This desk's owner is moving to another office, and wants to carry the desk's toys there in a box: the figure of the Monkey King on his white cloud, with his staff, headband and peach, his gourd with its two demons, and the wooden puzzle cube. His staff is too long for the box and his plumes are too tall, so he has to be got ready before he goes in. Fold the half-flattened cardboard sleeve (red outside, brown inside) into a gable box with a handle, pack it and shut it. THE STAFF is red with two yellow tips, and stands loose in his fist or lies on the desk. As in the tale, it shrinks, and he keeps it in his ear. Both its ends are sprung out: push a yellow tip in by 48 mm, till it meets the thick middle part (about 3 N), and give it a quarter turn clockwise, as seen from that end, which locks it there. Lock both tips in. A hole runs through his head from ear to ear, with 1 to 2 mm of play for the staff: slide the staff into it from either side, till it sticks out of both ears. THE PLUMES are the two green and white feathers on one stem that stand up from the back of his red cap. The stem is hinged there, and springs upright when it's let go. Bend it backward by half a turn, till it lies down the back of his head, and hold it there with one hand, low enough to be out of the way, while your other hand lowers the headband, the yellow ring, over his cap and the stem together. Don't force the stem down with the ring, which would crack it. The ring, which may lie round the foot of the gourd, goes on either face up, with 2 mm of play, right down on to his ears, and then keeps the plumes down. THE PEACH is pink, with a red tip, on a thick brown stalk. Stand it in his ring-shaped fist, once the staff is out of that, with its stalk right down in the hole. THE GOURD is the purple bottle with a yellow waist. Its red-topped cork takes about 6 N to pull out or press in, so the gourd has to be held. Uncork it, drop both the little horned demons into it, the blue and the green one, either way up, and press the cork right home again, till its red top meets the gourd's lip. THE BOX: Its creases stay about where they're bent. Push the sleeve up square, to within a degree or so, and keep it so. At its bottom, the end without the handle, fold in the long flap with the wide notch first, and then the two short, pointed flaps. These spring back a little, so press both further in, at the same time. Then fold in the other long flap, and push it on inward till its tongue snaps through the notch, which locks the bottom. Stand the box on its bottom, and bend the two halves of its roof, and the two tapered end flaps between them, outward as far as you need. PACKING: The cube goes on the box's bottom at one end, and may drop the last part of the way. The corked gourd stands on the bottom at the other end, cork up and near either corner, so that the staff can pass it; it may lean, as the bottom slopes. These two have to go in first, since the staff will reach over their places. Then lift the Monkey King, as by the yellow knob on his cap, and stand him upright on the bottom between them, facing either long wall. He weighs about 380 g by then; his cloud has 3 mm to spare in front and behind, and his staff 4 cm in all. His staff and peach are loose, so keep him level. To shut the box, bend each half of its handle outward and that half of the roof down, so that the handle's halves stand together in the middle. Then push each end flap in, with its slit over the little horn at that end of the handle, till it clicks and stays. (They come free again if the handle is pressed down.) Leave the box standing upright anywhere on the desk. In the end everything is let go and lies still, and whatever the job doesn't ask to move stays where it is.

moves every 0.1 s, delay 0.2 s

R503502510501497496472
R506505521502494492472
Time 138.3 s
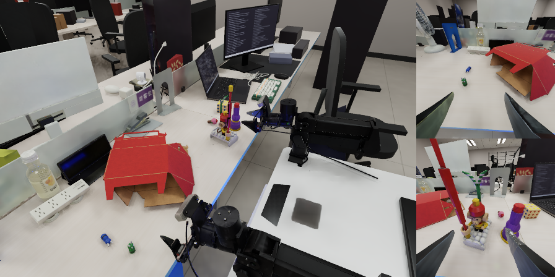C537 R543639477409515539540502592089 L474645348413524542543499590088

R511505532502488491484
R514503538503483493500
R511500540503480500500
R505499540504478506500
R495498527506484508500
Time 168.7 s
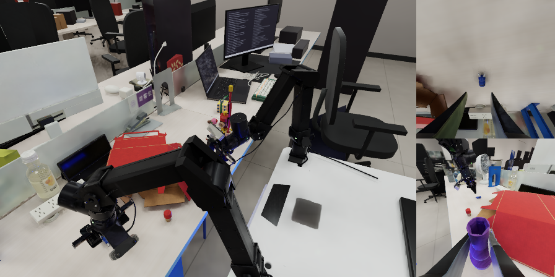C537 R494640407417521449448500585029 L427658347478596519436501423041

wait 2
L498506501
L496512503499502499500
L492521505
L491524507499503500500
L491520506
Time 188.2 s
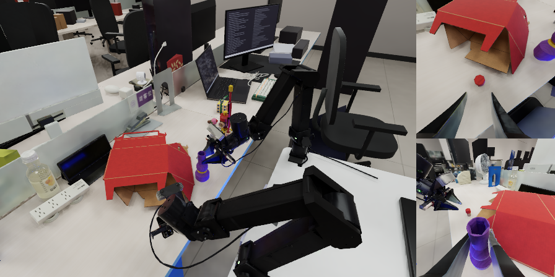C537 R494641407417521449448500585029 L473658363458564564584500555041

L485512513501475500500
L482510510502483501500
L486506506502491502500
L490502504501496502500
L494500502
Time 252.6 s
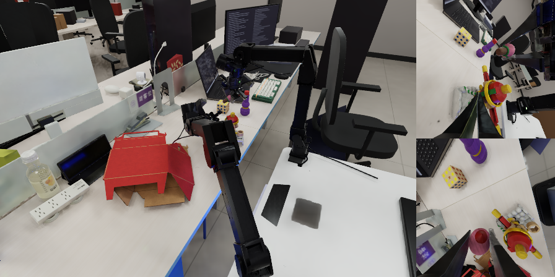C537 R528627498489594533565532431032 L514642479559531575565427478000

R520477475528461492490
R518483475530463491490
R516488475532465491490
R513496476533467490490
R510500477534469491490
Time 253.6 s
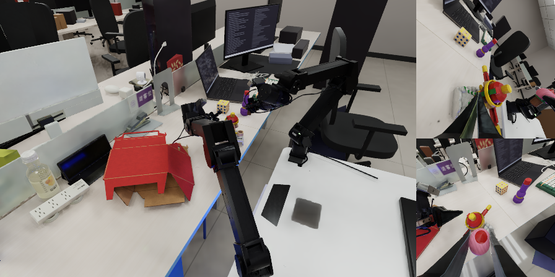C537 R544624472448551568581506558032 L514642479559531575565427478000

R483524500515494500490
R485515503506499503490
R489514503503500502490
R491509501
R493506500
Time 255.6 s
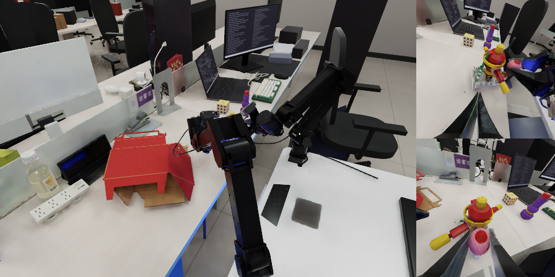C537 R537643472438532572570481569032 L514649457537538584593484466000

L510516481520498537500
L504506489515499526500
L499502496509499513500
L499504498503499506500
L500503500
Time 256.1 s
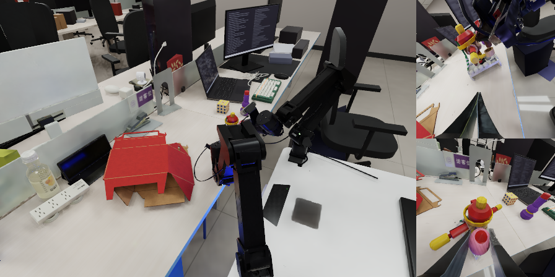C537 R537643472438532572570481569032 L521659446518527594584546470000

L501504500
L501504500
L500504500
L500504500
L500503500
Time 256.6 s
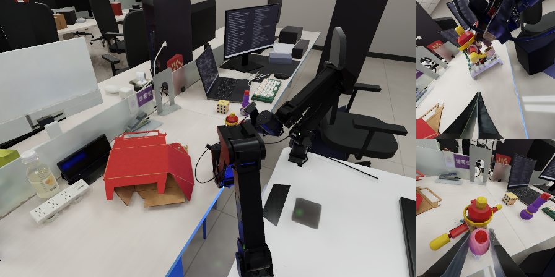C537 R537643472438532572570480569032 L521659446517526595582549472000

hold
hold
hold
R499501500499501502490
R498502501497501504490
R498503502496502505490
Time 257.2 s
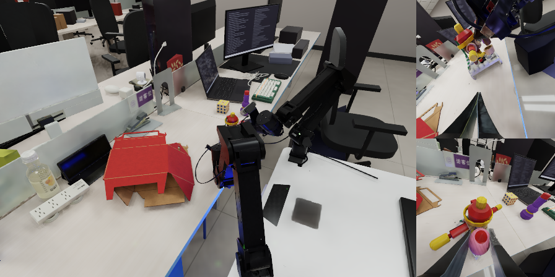C537 R537643472438532572570481569032 L521660446517527595582549472000

R498506501495502505490
R498508500496501503490
R499509499497500502490
R499509499
R499510499
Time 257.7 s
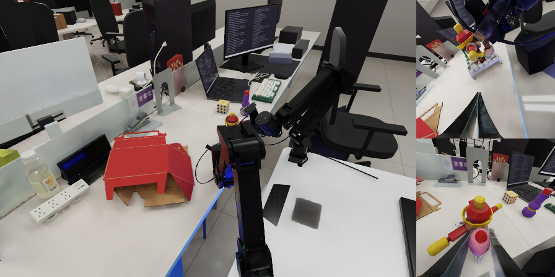C537 R536644472439531573573487567032 L521660446517527595582549472000

R499512499
R500515498498498498490
R500516497498497497490
R500517496498496495490
R501517496498495494490
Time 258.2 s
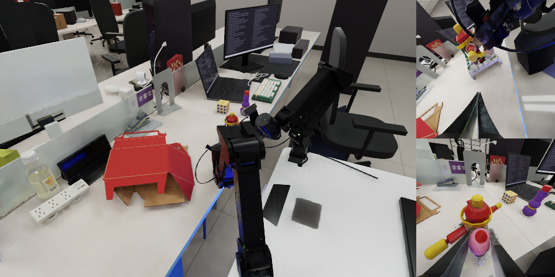C537 R536645473439527575576491565032 L521660446517527595582549472000

R501517495498495493490
R501517495498494493490
R501517495498495492490
R501517495498494492490
R501517495498494492490
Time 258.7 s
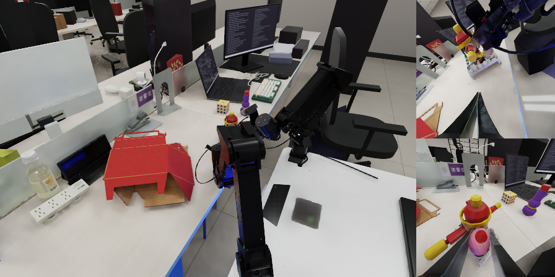C537 R536645473440526575577493564032 L521660446517527595582549472000

R501517495498494492490
R501517495498495492490
R500516495498495493490
R501516495498495493490
R501515495498494493490
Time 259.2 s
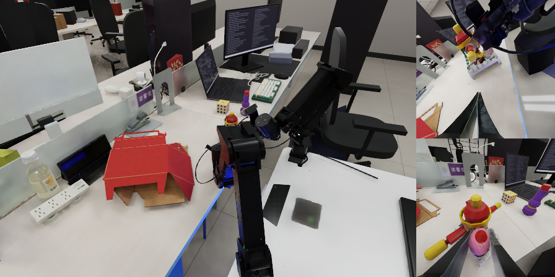C537 R536645473440526575577493564032 L521660446517527595582549472000

R501515495498494493490
R501516495498494493490
R500516495498494492490
R500516495499494492490
R500513494499494492490
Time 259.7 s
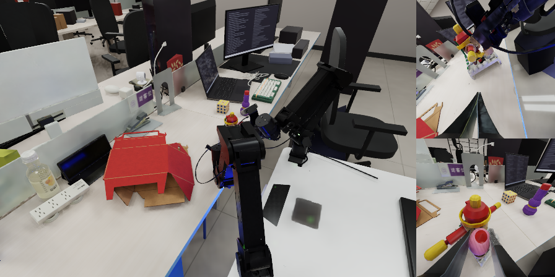C537 R536645473440526575577494564032 L521660446517527595582549472000

R501509494498494493490
R501504495498495492490
R501499495499496494490
R501498497499497496490
R500496498
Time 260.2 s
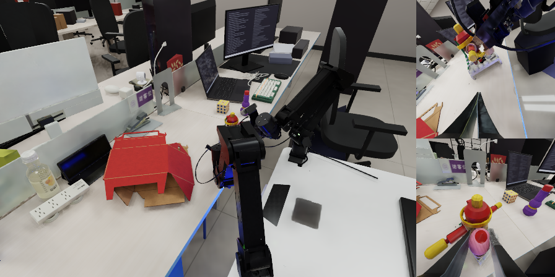C537 R536645473439529573574490566032 L521660446517527595582549472000

R499496499
R499496499
R499496500
R499496500
R498496500
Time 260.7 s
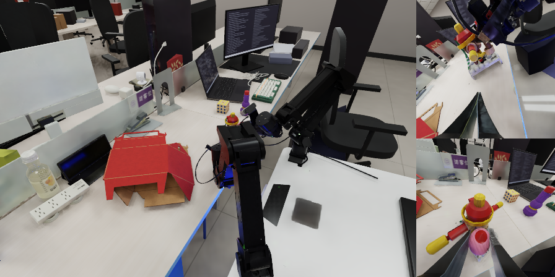C537 R537645472438532572572487568032 L521660446517527595582549472000

R498496500
R498497500
R499497500
hold
hold
hold
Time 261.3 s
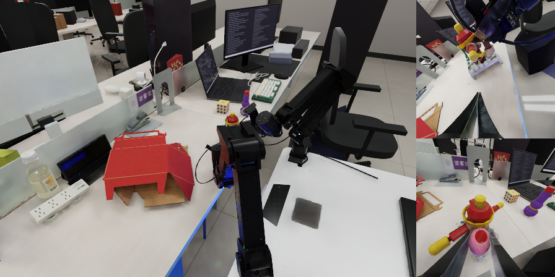C537 R536644472438532571572489568032 L521660446517527595582549472000

hold
R501500501504499499490
R500501501508498498490
R500502501509498497490
R500501500509498498490
R500500500506498499490
R500500500503499499490
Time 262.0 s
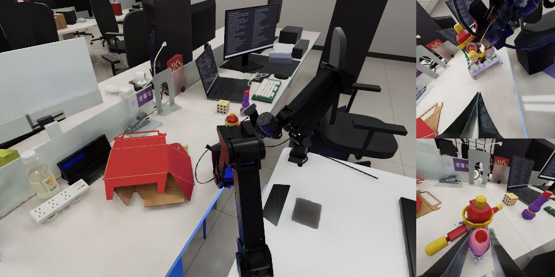C537 R536645472437527573571483568032 L521660446517527595582549472000

hold
hold
hold
R500502500
R500503500
R500505500
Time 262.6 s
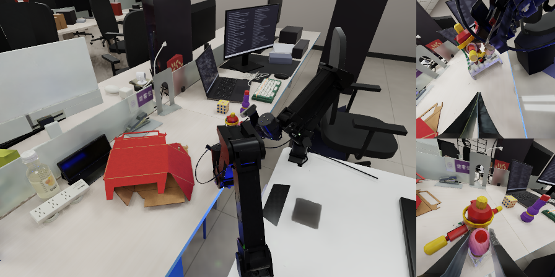C537 R536645472437525573571480568032 L521660446517527595582549472000

R500506500
R500508500
R500508500
R500509500
R500509500
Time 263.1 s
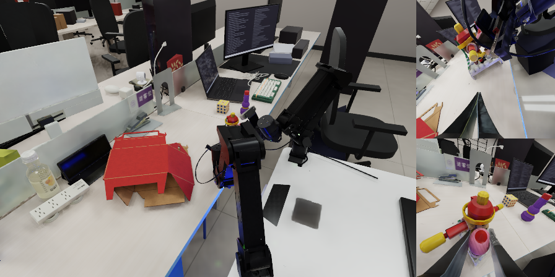C537 R536647472437525574570479568032 L521660446517527595582549472000

R500507500
R499505500
R499503500
hold
hold
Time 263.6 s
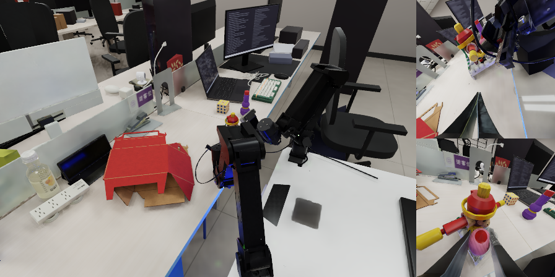C537 R536650472437525574571479567032 L521660446517527595582549472000

hold
R500501499499499500514 L491495492497497499500
R500501499499499500513 L482490483494493498500
R500501500500499499512 L467485468490488496500
L457485457487485494500
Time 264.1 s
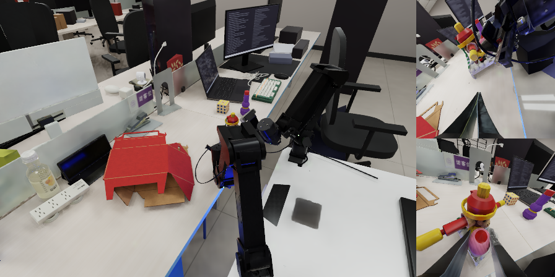C537 R536650472437525573571480568037 L520659445515528595583548472000

R511494488 L452488451485484493500
R521488476 L454492449485484492500
R522480475493507502500 L456495447485485491500
R518477479486511504500 L456496446485485491500
R505479483474518509500 L457497446486486490500
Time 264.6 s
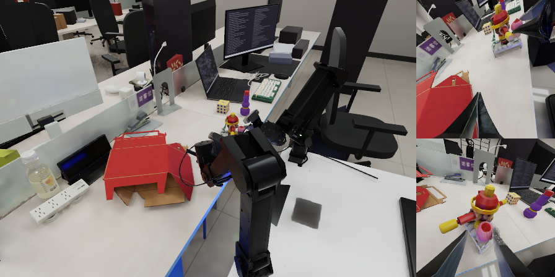C537 R539647465435527571569481570044 L498650425495544590591539486000

R493485483465522512500 L458497447487486490500
R478492477460524514500 L458499447488486489500
R470497474460523512500 L458500447488485488500
R463503471460522512500 L458503447487484487500
R458506469460521512500 L459504448487483486500
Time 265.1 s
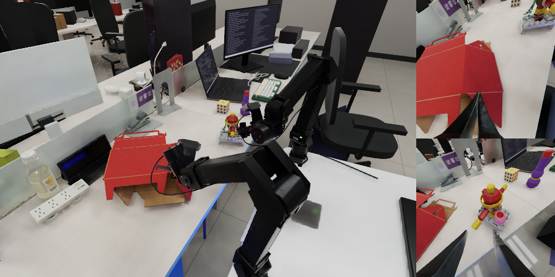C537 R534639454450552569586521547044 L475647401480561576597525505000

R453510468459521512500 L459515453486479482500
R451512468459522513500 L459523457486474478500
R451517469459522513500 L473527474489479482500
R452519470459522513500 L487526489493485487500
R455522472459522513500 L498518500497493493500
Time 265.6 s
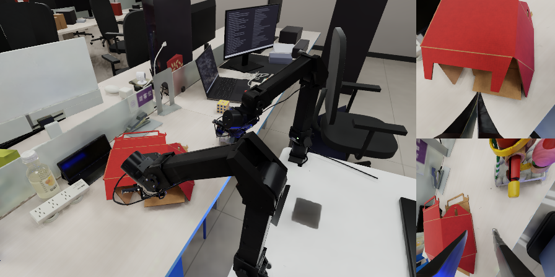C537 R513644440456580542585552491044 L453651380474580554594507534000

R457524474459522514500 L499510501499497497500
R465528478459521513500 L499503501
R471531482460520513500
R481525488474513509500 L502501499
R488517492488506506500 L502501499
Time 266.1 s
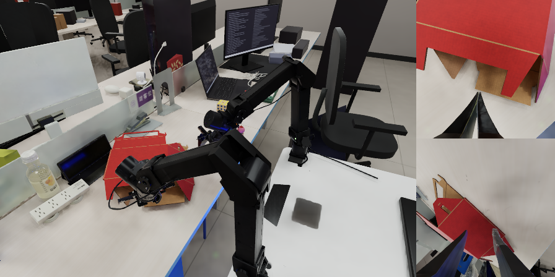C537 R495657430448585505562542434044 L451657379476584548591502542000

R493506496496502503500 L502501499
R497502498 L502501499
R498499499 L502501499
R499499499
hold
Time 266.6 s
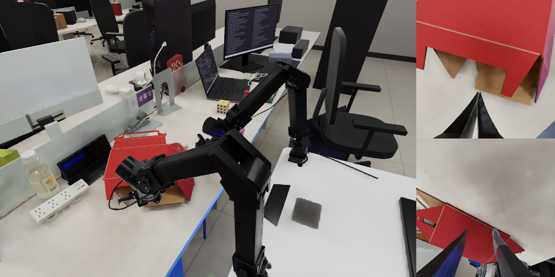C537 R491664428443582497553534422044 L451657379476584548591502542000

hold
hold
R500499499500500500460 L500501506
R500499500500500500460 L500502511
R495507499500500500470 L499504521
R491515499500500500490 L497504528
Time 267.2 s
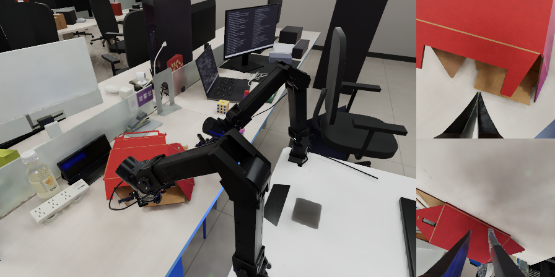C537 R491664428442582496553534422021 L452658380477585548590501543000

R490515499 L499503525
R490508499 L502502518
R491502499 L502500509
R494501499 L501499505
R497500501 L502499501500498501500
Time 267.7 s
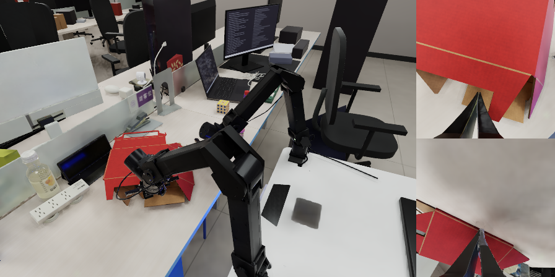C537 R488669427443582496553533422000 L453660389478585548591500542000

R497499501 L505499501
R497499503 L506498500501498501500
R498500504 L506498500501497501500
R498500505 L508498500501496501500
R497500506 L509498500500496501500
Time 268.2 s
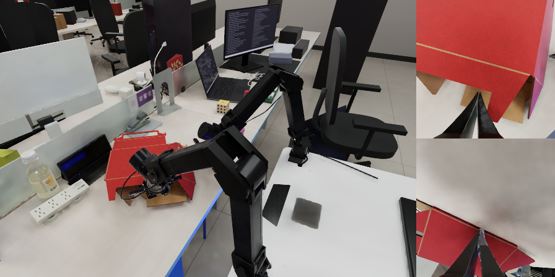C537 R487669428443582496552533421000 L456661389477585547590500544000

R497500507 L512498501500496501500
R497500508 L512498501500496501500
R497500507 L512498501501496501500
R497501507 L512498501501495501500
R497501507 L512498502501495501500
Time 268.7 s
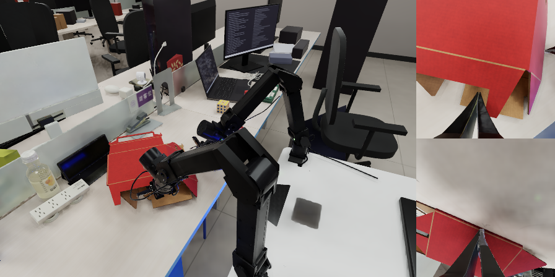C537 R486669431442582496552533421000 L461660389474585546587500550000

R497501507 L512498502501495501500
R497501506 L511499502501496501500
R497501506 L511499503500496501500
R497501505 L509498504500496501500
R498501504 L508498503501497501500
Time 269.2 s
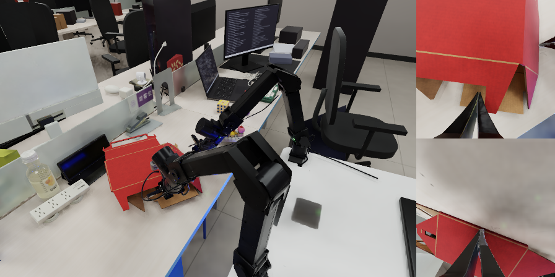C537 R484669434442581496552533421000 L467661389471585544583500555000

R499502503 L506498502501497501500
R500502503 L504498502
R500502502 L501498503
R501502501 L500498502
R501502500 L499498502
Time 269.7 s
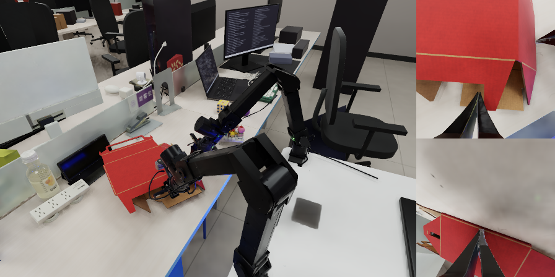C537 R483669436442581496552534421000 L471660389469585543581500558000

R501502500 L499498502
R501502500 L499498502
R501502500 L499498502
R501502500 L499498502
R501502500 L499499501
R501502500
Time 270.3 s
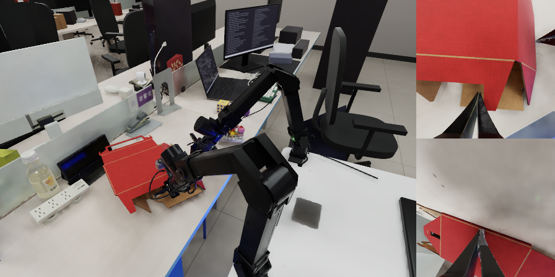C537 R483669436442581497552534422000 L471660390468585543581501559000

R501502500
hold
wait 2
L499498496
L497496492
L495479486
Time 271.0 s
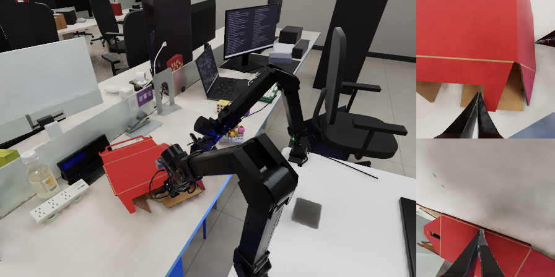C537 R483669436442581497552534422000 L471660390468584543581501559000

L493465481
L482450491497506502500
L472446501493511504500
L458454510487524509500
L449465511481535513500
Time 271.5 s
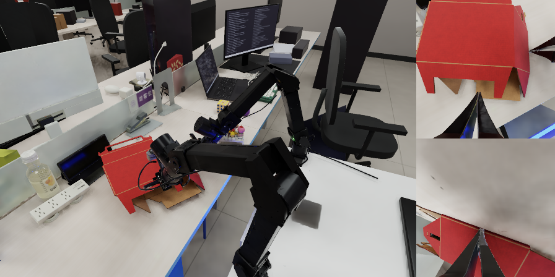C537 R483669436442582496552534422000 L464644386466583544582503557000

L441483512479542515500
L437494512479544516500
L436511510480545516500
L436520509480545516500
L440532505481546515500
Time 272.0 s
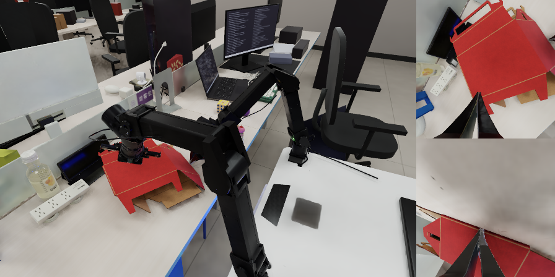C537 R483669436442582496552534422000 L435631394469586540595532504000

L445540502482547515500
L460543496485542514500
L472541493488537513500
L484527495492527509500
L490518497495518505500
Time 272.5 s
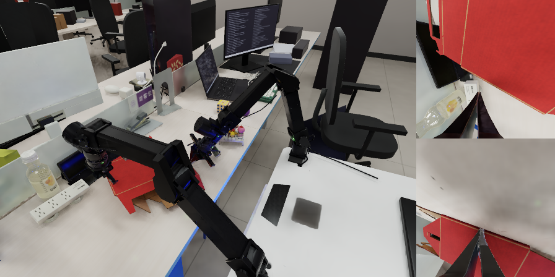C537 R483669436442582496552534422000 L409648395474590536566543438000

L498508499497509501500
L501503500499504499500
L503501499
L503502499
L503502499
